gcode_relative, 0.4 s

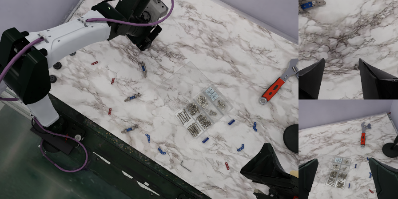R 238 -249 402, 98 -4 -17, -6 -98 -17, 87. L 445 195 82, 50 -23 -84, -35 -94 4, 58. Camera 149 -12 770, 15 10 -98, 52 -85 -1

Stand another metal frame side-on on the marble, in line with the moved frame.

T2 G91 G1 X-48.0 Y-17.2 Z-1.3 A-0.9 B-2.8 C-7.1 S58.4
